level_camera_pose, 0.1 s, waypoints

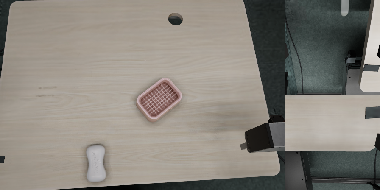R 316 570 57, 0 100 -4, 100 0 5, 82. L -465 561 122, 3 100 1, 100 -3 7, 82. Camera 679, 4 95 30, 100 -5 0
R579643264500600496600500505082 L384640280503600501600497507082

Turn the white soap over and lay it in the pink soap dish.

R580642264500600496600500505082 L417644282502600503600498507082
